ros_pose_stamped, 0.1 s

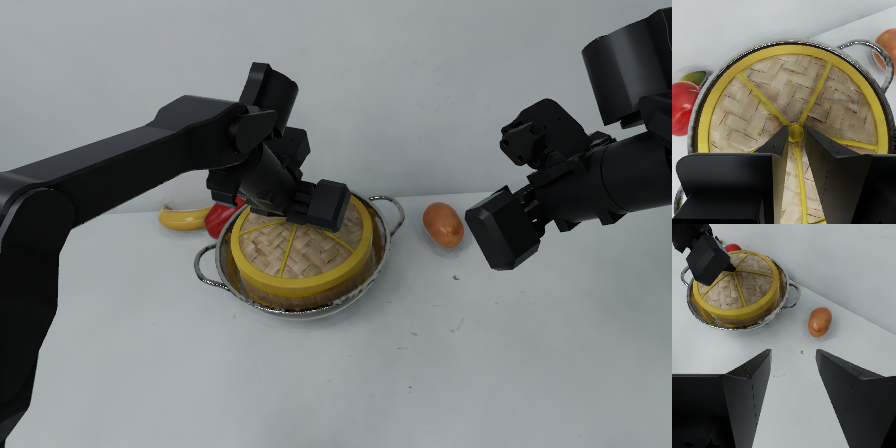R 367 -165 221, 56 38 -74, 56 -83 0, 40. L 488 79 132, 44 -19 -88, -41 -91 -1, 11. Camera 35 3 549, 71 3 -70, -3 -100 -8
right_pose: {position: {x: 0.3672, y: -0.1654, z: 0.2213}, orientation: {x: -0.892, y: -0.270, z: -0.347, w: 0.106}}
right_gripper: {position: 0.0405}
left_pose: {position: {x: 0.4881, y: 0.0788, z: 0.1321}, orientation: {x: 0.947, y: -0.205, z: 0.241, w: 0.046}}
left_gripper: {position: 0.0110}

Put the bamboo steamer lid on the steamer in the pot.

right_pose: {position: {x: 0.3672, y: -0.1655, z: 0.2214}, orientation: {x: -0.892, y: -0.270, z: -0.347, w: 0.106}}
right_gripper: {position: 0.0404}
left_pose: {position: {x: 0.4882, y: 0.0787, z: 0.1319}, orientation: {x: 0.948, y: -0.205, z: 0.238, w: 0.047}}
left_gripper: {position: 0.0309}
